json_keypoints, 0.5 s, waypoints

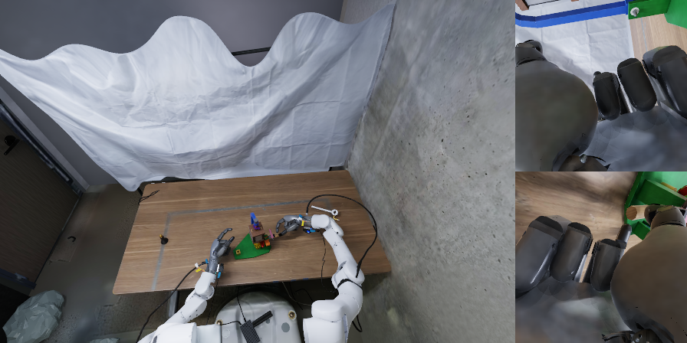R 541 -157 67, -53 59 -61, -84 -23 49, 23, tips -68 -149 219, -67 -181 220, -31 -144 124, -10 -148 121, 4 -149 111. L 499 94 149, 39 -88 28, 82 18 -54, 76, tips -63 119 229, -62 209 230, -23 143 133, -4 147 129, 11 154 118. Camera -90 -40 1311, 67 -1 -75, -6 -100 -3
{"right": {"points": [603.9, -228.0, 140.6, 558.8, -152.1, 56.7, 523.0, -162.0, 77.8], "thumb": [-67.9, -149.4, 218.5], "index": [-67.5, -180.9, 219.6], "middle": [-31.4, -143.9, 124.3], "ring": [-10.0, -148.2, 121.3], "little": [4.3, -149.5, 110.8]}, "left": {"points": [452.5, 199.2, 115.1, 538.0, 102.6, 122.9, 459.3, 84.9, 175.0], "thumb": [-62.9, 119.2, 228.5], "index": [-62.2, 209.0, 229.6], "middle": [-22.8, 143.2, 133.2], "ring": [-3.5, 147.1, 129.3], "little": [10.6, 154.3, 117.6]}}

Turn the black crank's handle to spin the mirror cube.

{"right": {"points": [593.7, -217.9, 128.8, 547.7, -142.2, 45.2, 513.1, -151.8, 65.9], "middle": [-31.4, -144.0, 124.1], "ring": [-9.9, -148.0, 121.6], "little": [4.2, -149.7, 110.6]}, "left": {"points": [452.5, 199.3, 114.9, 539.1, 103.0, 122.2, 458.4, 84.8, 175.5], "thumb": [-62.7, 119.5, 228.6], "index": [-62.0, 208.6, 229.6], "middle": [-22.8, 143.3, 133.0], "little": [10.5, 154.5, 117.4]}}
